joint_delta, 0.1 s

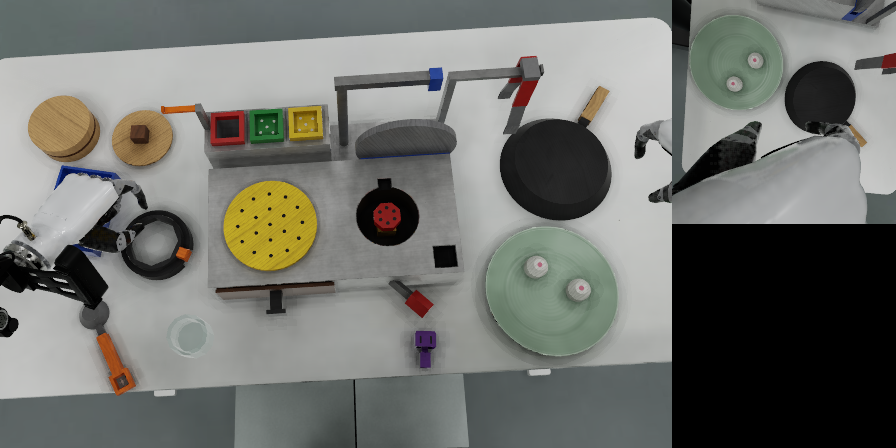R joints 79 -82 9 104 -84 29 -1, 394 -345 213, 5 19 -98, 98 16 8, 42, tips -1 119 195, 1 178 210, -15 120 159, -37 126 154, -58 132 150. L joints -36 56 -21 -76 86 12 -17, 434 278 55, 12 -56 -82, 93 -22 29, 20, tips 6 107 200, 7 163 213, 18 115 159, 40 119 155, 62 123 151. Camera 150 -4 866, 30 1 -95, -5 -100 -3

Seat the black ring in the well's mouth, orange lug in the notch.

R501499501498501499501506t500501500i500500500 L500500500500500500500498
